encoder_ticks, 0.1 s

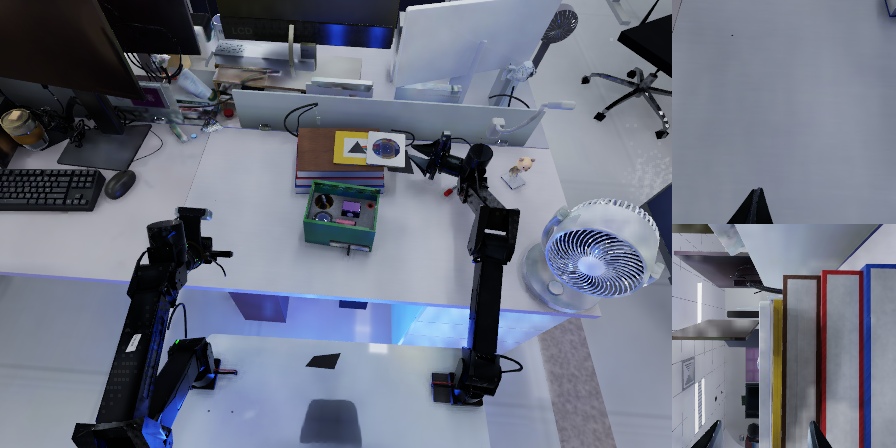R joints -7 157 122 41 -74 94, 630 -200 111, 38 93 -1, -2 0 -100, 40. L joints 9 45 39 -36 6 7, 263 321 156, 70 0 -71, -1 -100 -1, 0. Camera -137 9 932, 52 1 -85, 5 -100 2
1965,3833,3436,2514,1211,3121,40,2155,2565,2490,1634,2113,2128,0

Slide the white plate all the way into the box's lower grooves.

1969,3835,3443,2510,1216,3120,40,2155,2564,2490,1635,2113,2130,0
